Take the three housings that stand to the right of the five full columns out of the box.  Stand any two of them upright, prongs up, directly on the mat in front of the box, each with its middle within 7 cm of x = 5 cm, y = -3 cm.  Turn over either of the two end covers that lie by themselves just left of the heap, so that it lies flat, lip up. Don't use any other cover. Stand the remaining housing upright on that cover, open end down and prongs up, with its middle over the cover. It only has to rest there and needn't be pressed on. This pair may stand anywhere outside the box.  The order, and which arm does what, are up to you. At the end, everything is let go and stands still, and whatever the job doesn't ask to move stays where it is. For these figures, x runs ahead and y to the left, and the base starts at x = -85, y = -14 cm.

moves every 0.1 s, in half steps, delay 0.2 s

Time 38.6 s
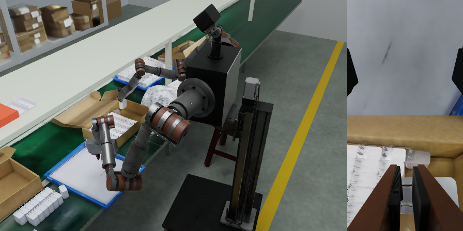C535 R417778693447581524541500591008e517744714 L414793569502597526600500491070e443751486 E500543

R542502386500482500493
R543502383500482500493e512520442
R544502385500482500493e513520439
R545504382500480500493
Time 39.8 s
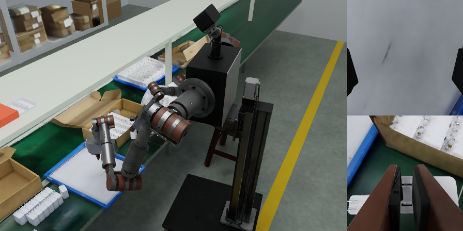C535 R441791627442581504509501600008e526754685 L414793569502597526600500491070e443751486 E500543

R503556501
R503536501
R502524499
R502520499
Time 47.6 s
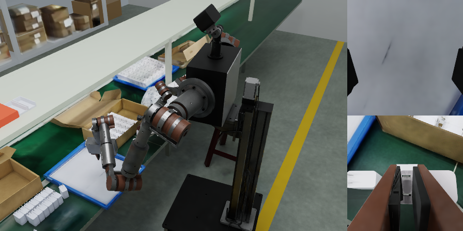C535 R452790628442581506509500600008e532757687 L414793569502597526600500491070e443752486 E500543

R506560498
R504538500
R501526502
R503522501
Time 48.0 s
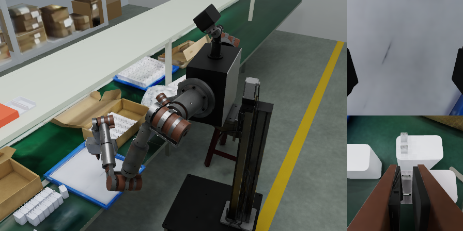C535 R454805625442581506509499600008e537759685 L414793569502597526600500491070e443752486 E500543

R502512499
hold
hold
hold
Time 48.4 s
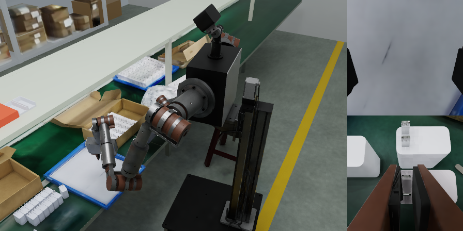C535 R454808625442581505509500600008e538760685 L414793569502597526600500491070e443752486 E500543

R500500500498500501517
R500498500498500501517
R501498502500500500506
hold
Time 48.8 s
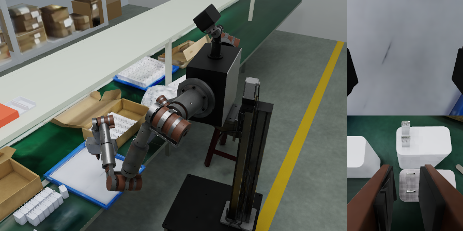C535 R454808625442581505509500600021e538760686 L414793569502597526600500491070e443752486 E500543

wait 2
R500484500
R500470500
R513452506500500500507
R526436512500500500507
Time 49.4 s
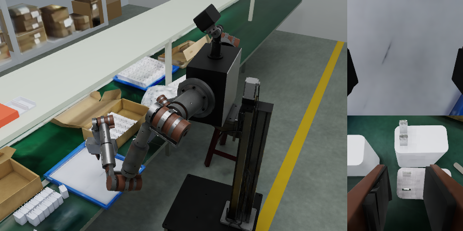C535 R454807626442582505509500600024e538760686 L414793569502597526600500491070e443752486 E500543

R544426520498500501516
R560424528498500501515
R556434530501500502514
R550444524501500502510
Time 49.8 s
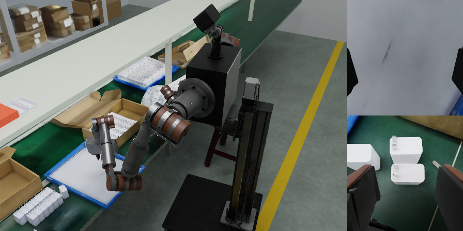C535 R462792629443582506510500600043e538760689 L414793569502597526600500492070e443752486 E500543

R534462517500498500507
R521474511
R510488505
Re491496505
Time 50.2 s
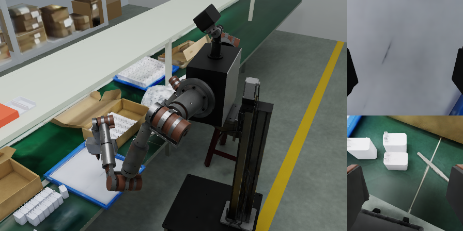C535 R471782634442581505509500600059e540761692 L414793569502597526600500492070e443751486 E500543

Re489496506
hold
hold
hold
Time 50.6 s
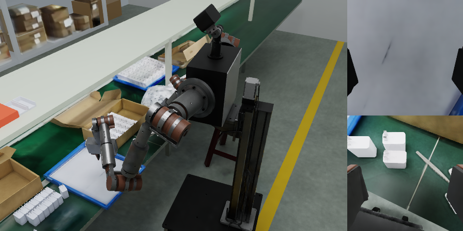C535 R472781634442581505508500600060e539760693 L414793569502597526600500492070e443751486 E500543

hold
hold
hold
hold
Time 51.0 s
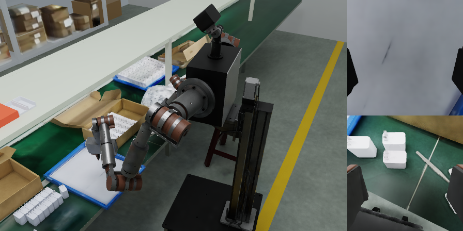C535 R472781634442581505508500600060e539760693 L414793569502597526600500492070e443751486 E500543

hold
hold
hold
hold
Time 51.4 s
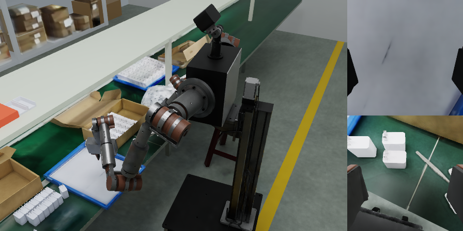C535 R472781634442581505508500600060e539760693 L414793569502597526600500492070e443751486 E500543

hold
hold
hold
hold
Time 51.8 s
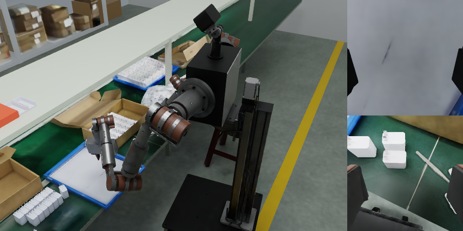C535 R472781634442581505508500600060e539760693 L414793569502597526600500492070e443751486 E500543

done
